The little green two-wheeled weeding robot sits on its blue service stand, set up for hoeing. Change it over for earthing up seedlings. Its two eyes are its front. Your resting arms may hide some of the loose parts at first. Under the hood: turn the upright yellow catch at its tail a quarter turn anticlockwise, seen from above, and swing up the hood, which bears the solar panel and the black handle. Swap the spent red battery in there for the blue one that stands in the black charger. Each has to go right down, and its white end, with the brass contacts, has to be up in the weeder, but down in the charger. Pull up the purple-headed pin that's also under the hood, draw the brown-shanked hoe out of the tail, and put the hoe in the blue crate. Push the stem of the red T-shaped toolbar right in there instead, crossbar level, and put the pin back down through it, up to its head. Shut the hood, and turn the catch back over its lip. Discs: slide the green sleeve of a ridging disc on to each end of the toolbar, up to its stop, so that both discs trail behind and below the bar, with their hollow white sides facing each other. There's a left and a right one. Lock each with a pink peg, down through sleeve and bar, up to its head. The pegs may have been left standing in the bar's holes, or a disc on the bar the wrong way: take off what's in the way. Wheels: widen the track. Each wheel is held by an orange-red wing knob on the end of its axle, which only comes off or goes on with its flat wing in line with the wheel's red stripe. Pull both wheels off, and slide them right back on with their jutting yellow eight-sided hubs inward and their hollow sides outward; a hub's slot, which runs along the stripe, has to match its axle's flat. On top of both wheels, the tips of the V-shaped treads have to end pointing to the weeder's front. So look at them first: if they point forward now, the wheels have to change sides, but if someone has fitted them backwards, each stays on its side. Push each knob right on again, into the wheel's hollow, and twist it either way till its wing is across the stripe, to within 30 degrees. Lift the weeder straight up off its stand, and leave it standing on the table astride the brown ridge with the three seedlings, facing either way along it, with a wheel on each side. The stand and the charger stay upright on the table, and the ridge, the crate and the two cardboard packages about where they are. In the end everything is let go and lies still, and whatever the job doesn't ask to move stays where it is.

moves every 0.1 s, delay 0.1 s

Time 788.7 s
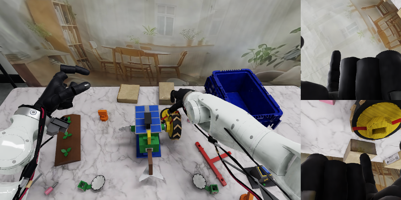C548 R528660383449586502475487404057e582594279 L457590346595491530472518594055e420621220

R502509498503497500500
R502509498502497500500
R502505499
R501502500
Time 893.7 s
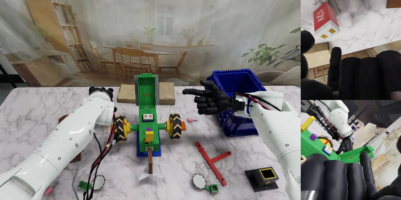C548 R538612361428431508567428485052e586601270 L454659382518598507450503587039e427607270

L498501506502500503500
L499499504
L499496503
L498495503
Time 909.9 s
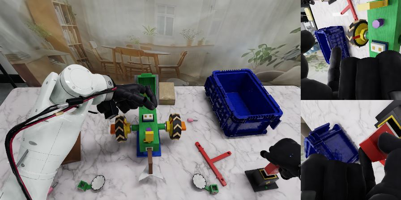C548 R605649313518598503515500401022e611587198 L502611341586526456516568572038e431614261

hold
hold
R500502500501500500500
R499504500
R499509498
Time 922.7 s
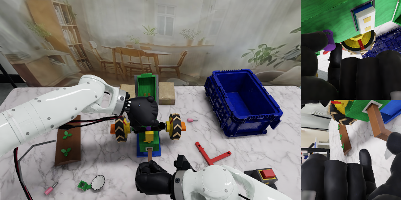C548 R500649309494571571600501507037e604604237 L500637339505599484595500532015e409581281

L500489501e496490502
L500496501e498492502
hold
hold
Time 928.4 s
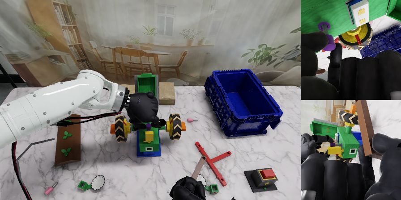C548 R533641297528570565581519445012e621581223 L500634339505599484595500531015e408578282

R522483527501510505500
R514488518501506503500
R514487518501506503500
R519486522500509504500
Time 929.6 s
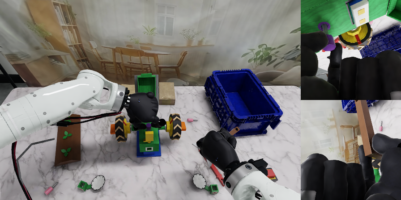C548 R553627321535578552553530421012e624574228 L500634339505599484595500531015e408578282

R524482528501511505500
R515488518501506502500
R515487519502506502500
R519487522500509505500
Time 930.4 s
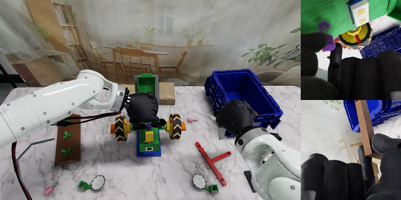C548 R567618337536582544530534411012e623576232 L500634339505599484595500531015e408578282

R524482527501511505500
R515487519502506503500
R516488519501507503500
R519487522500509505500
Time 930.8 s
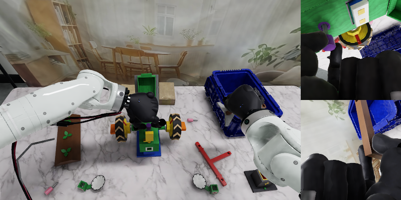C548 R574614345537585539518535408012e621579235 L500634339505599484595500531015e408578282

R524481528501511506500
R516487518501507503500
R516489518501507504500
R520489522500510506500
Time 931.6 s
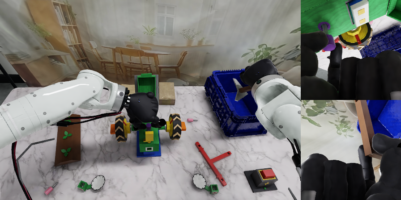C548 R589605363531591528485534407012e614589246 L500634339505599484595500531015e408578282

R516494518500510506500
R520497521499512509500
R521499523499514511500
R521502521499515511500
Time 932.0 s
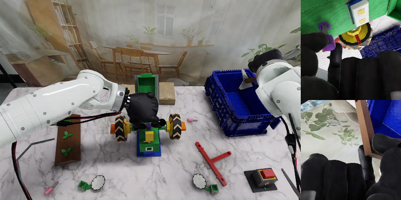C548 R596605370525594522466530411012e608592255 L500634339505599484595500531015e408578282

R517506518499514511500
R517508516499514512500
R515511515499514512500
R515512514499514512500
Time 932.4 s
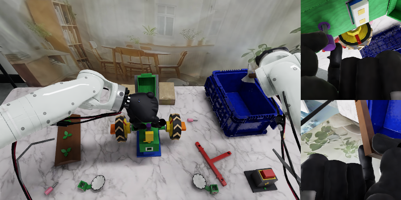C548 R602608377513598517445521419012e601594263 L500634339505599484595500531015e408578282

R513512512499513511500
R512509510499511510500
R509507508499509508500
R506504505500505504500
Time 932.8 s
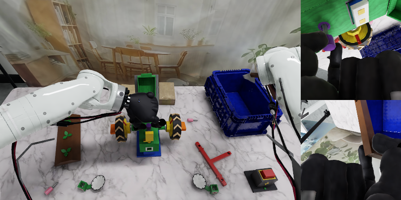C548 R607613381501599514431511429012e596594269 L500634339505599484595500531015e408578282

R504503504500504503500
R505504504500505504500
R505504505500505505500
R505504504500505504500
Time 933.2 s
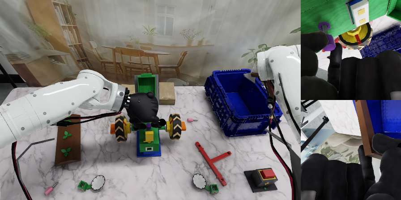C548 R608615382497599513426507433012e594594272 L500634339505599484595500531015e408578282

R505503504500505504500
R505503504499504504500
R504502503499503503500
R502500501
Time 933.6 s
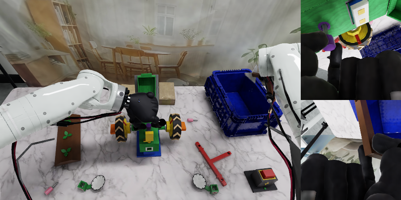C548 R610616384493599512422502437012e592593274 L500634339505599484595500531015e408578282

R500500501
hold
hold
hold
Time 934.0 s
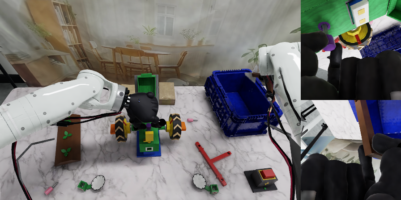C548 R610616384493599512422502437012e591593274 L500634339505599484595500531015e408578282

hold
R500513500
R499527500501500500500
R499539498
R500541497
R501525498
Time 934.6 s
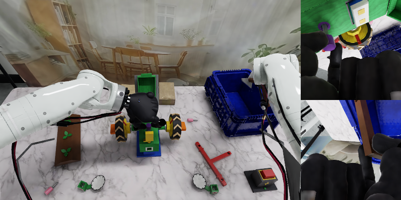C548 R609628384493599514422503437012e590596273 L500634339505599484595500531015e408578282

R500525498
R500531500
R499527497
R500528497
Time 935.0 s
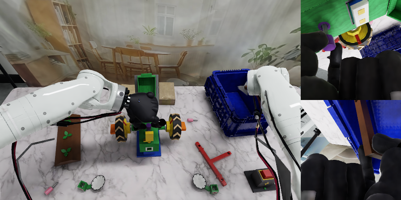C548 R609638384493599513422502437012e587599272 L500634339505599484595500531015e408578282

R501528500
R500527497
R500522498
R500519500
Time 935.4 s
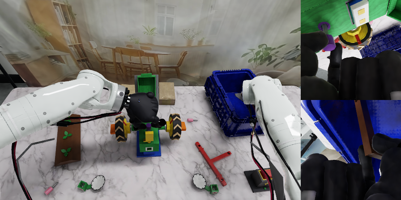C548 R610646384493599514422503437012e585600272 L500634339505599484595500531015e408578282

R500519499
R501515499
R500512499
R500507499
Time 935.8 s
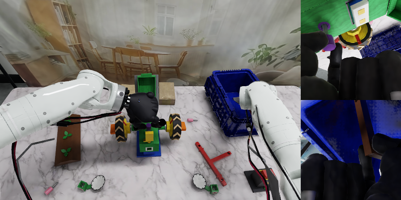C548 R610653384493599513422503437012e583601272 L500634339505599484595500531015e408578282

R500506499
R500507500
R499509499
R500508499
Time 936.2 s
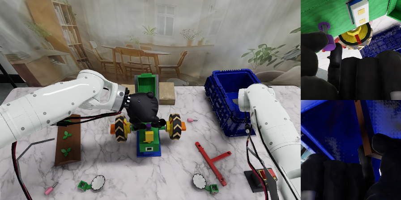C548 R610655384493599513422503437012e582601273 L500634339505599484595500531015e408578282

R500507500
R500505500
hold
hold
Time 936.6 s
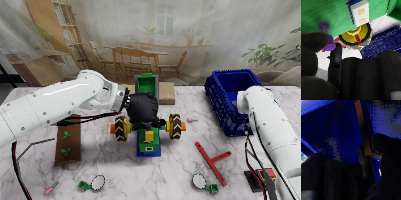C548 R610657384493599513422503437012e582601273 L500634339505599484595500531015e408578282

hold
R500500500501500500527
R500500500501500500527
R500501499500500500514
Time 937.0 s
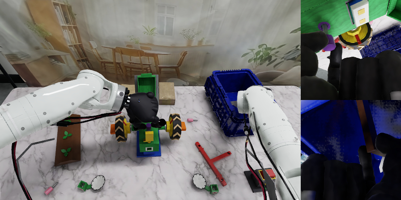C548 R610657384493599514422503437029e582601273 L500634339505599484595500531015e408578282

hold
hold
hold
hold
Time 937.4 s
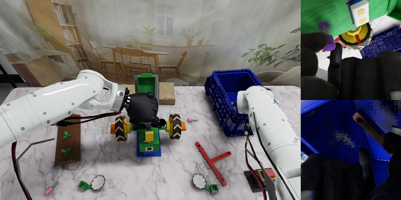C548 R610657384493599514422503437030e583601273 L500634339505599484595500531015e408578282

R500481500
R500462500
R500450503
R499450502
R499450501
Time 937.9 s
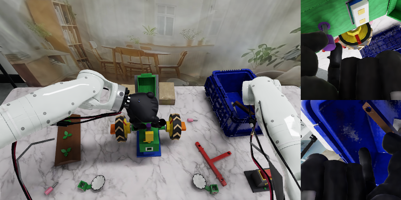C548 R609642383492599513422502438030e586600271 L500634339505599484595500531015e408578282

R499451501
R488467492504498498500
R478482482507496497500
R477497479506495498500
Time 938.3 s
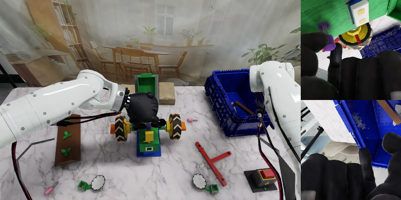C548 R605628380494598518423507436030e590600268 L500634339505599484595500531015e408578282

R478502479505496498500
R476502477505497497500
R472506475505496498500
R481505483503497499500
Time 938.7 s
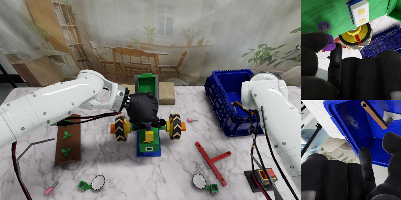C548 R596628371496597525427514433030e593606257 L500634339505599484595500531015e408578282

R482508484502498498500e505504485
R478509481502499498500e504505484
R471514476501498498500
R481509485
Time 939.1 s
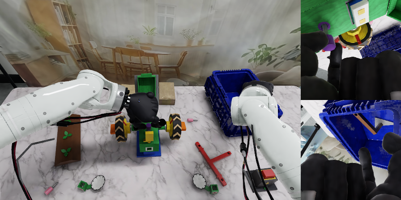C548 R588632363498596528428518433030e594608251 L500634339505599484595500531015e408578282

R481512485
R478513482
R471518477500500499500
R480512485
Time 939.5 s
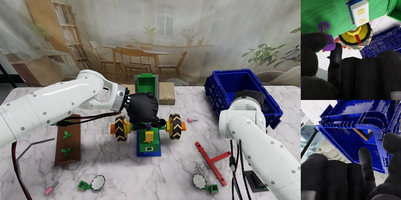C548 R580636356499596529428519433030e593611246 L500634339505599484595500531015e408578282

R480514486
R479515483
R472520478498500500500e480515485
R481514485e480513488
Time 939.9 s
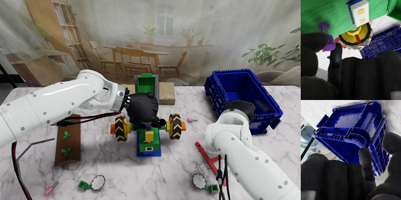C548 R572642350501596528428520433030e589614242 L500634339505599484595500531015e408578282

R482515486498501501500
R482516484499502499500
R475522480497501500500
R476525481495502500500e472513487
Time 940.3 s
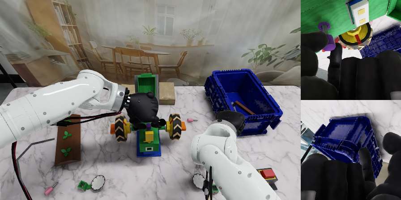C548 R565648343501597526427518434030e581619237 L500634339505599484595500531015e408578282

R477526483495503500500e466513487
R482523485495503501500
R489524490494504501500
R491524495493505501500
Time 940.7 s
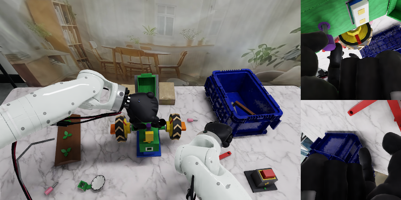C548 R558658338502598519424513437030e571622234 L500634339505599484595500531015e408578282

R492522497492504501500e474505503
R496511500496502501500e479504499
R500510501496503501500
R502512501495503500500
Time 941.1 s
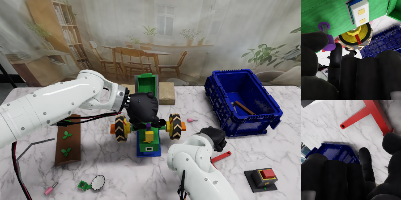C548 R556665337501599510421507440030e565623236 L500634339505599484595500531015e408578282

R500511502496503501500
R500509502496502501500
R500508502497502501500e488500505
R500506503497502500500e487501504
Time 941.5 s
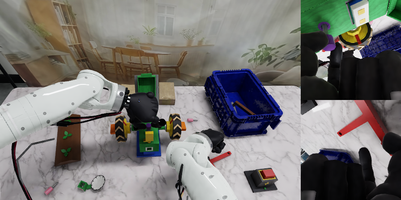C548 R556669337500600505419503442030e562623238 L500634339505599484595500531015e408578282

R500507502497502500500
R500507502497502500500
R500504502
hold
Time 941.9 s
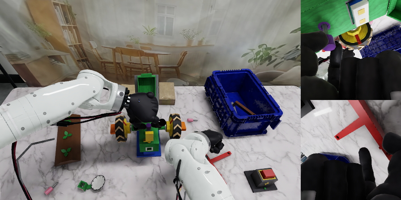C548 R556671337500600501417501444030e559623240 L500634339505599484595500531014e408578282

hold
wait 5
R502507498500501500495
R504515496499501500495
R503517495
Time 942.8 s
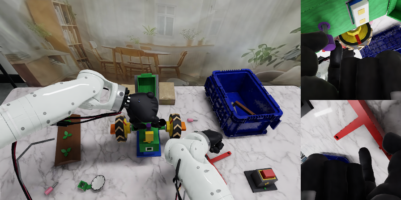C548 R556673337500600501417501444030e558623240 L500634339505599484595500531014e408578282

R502515495
R502511496
R501509496e492501493
R501505498500500500488e492501494
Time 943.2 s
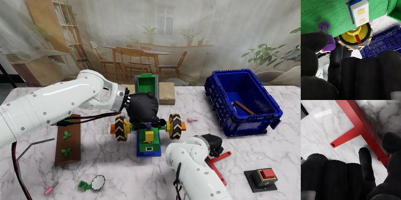C548 R557678337501600501417501444029e558624239 L500634339505599484595500531014e408578282

R500503497500500500488
R501501498
hold
hold
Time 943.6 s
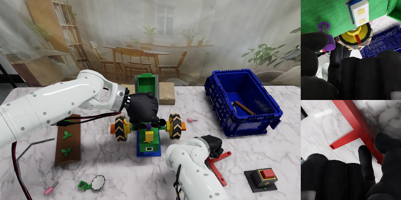C548 R557678336501600501417501444016e556624238 L500634339505599484595500531014e408578282

hold
R500501500500500500492
R500501500500500500492
hold
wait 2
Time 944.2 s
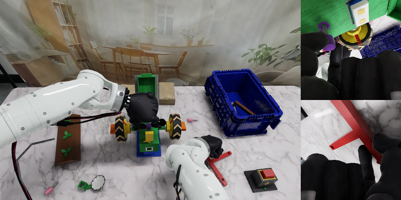C548 R557678336501600501417501444013e556624238 L500634339505599484595500531014e408578282

R500491500
R500483500
R500477501
R500477500
R500486501
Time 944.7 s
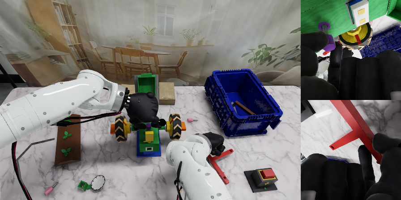C548 R557671336500600500417500445013e557624238 L500634339505599484595500531014e408578282

R500495501
hold
hold
R485486488505498503500
R470473476511496505500
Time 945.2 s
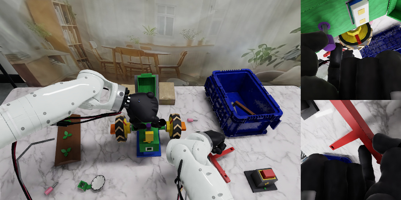C548 R556668335499600503417501444013e557624234 L500634339505599484595500531014e408578282

R460469470513494507500
R460469470513494507500
R466475474511494506500e492497459
R470483477508493505500e492495463
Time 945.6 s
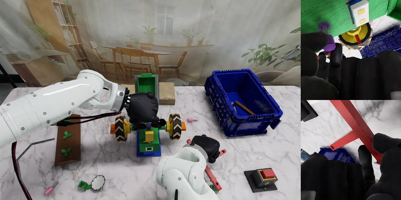C548 R541656324490597521422505438013e557624219 L500634339505599484595500531014e408578282

R477488481506494504500
R475491482505492503500
R472492482505489503500
R479495486503492502500e498494480
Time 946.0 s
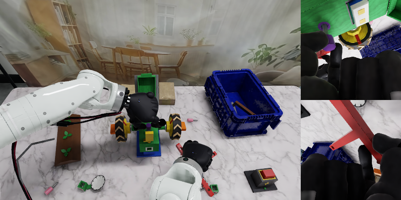C548 R530652316482595527430507429013e557622209 L500634339505599484595500531014e408578282

R480498487502491501500e498494480
R474500484502487502500
R470503482501483501500
R470504483501482500500
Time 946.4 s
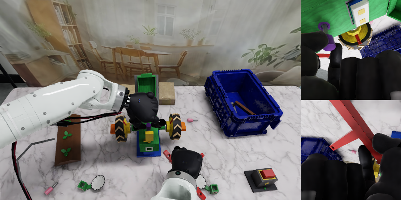C548 R521652310476594526443508418013e561620203 L500634339505599484595500531014e408578282

R472505485501482499500e515496493
R474505486500482498500e513496495
R476503486499483497500
R478501488499483496500
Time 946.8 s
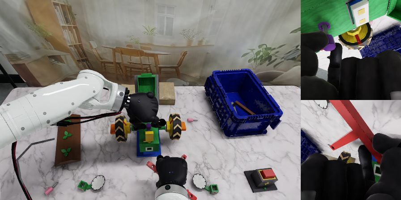C548 R510654304473594519466509406013e567619202 L500634339505599484595500531014e408578282

R479499490499484495500
R481498492499484494500
R483496492498484492500
R485495493498485491500
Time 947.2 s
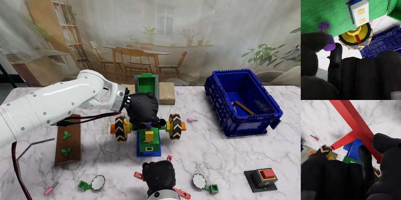C548 R502654300479597509490507401013e571619205 L500634339505599484595500531014e408578282

R486493495499486491500
R487494495498486490500
R492495497499491494500
R492494499500493495500
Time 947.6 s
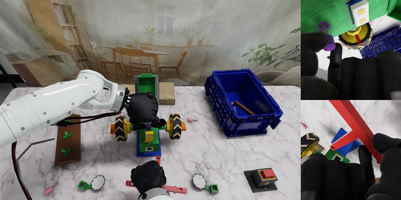C548 R498653297489599504509505400013e571620210 L500634339505599484595500531014e408578282

R492496498499492494500
R491495499499492494500
R494496503500494496500
R495496507500496498500
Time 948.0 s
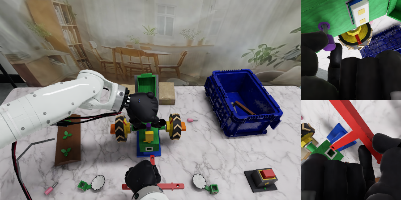C548 R495652297497600502520502402012e571621213 L500634339505599484595500531014e408578282

R497498508
R498498508500499499500
R499499505
R500498503
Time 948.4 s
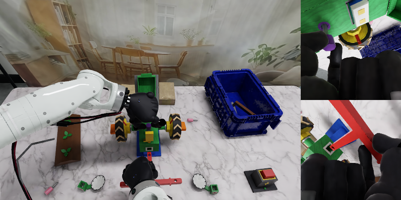C548 R494651299499600501522501402012e570622216 L500634339505599484595500531014e408578282

hold
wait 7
R499500505
R499500510501502500500
R500500512
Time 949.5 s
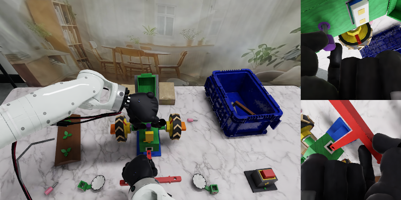C548 R494651301499600502521502402012e568623217 L500634339505599484595500531014e408578282

R500501511
R500501513
R500500515
R500500518
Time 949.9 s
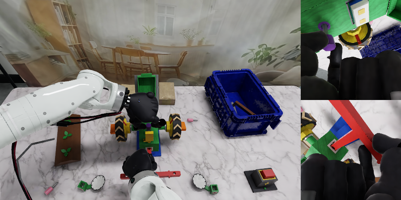C548 R494651306499600502520502402012e566623221 L500634339505599484595500531014e408578282

R499500519
R500500513
R500500511
R499500511
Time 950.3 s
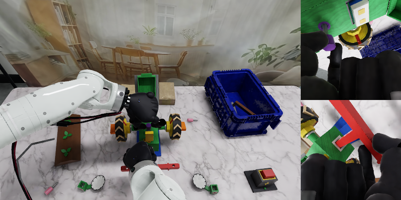C548 R493651311499600502520502402012e564624224 L500634339505599484595500531014e408578282

R500500511
R500500509
R500500506
R499500506
